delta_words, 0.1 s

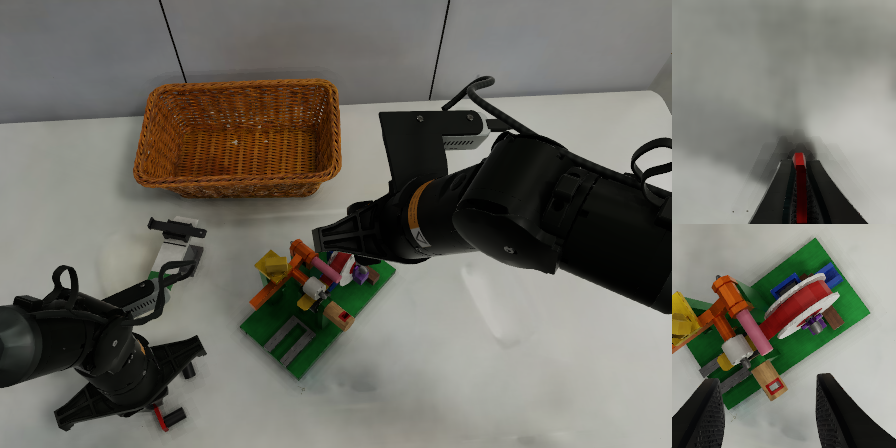R 38 456 267, -32 86 39, 93 21 29, 39. L -226 667 158, -2 100 -3, 85 3 52, 4. Camera 684, 0 85 52, 100 0 0

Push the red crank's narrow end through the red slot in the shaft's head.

R left 4 down 4 near 4 tipaway 7 ccw 11 tipright 2 open 1 L right 0 tipaway 0 close 4
